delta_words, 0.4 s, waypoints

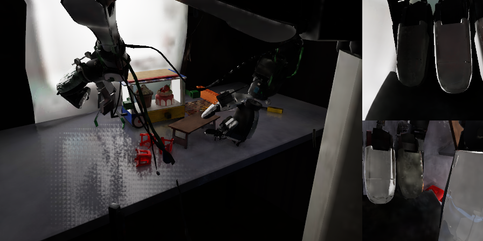R 79 355 821, -90 20 39, -19 -98 5, 34, tips 41 100 68, 43 40 74, 27 74 5, 41 73 -7, 56 69 -19. L -252 284 853, 24 37 90, -97 0 26, 64, tips 31 -118 76, 36 -29 80, 19 -74 13, 33 -75 -3, 47 -74 -14. Camera 412, 0 38 92, 100 0 0

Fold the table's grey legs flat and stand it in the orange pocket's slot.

R left 12 down 3 away 6 tipaway 0 open 5t500500500 L left 3 up 2 near 7 tipaway 0 open 5t500501500i500499500
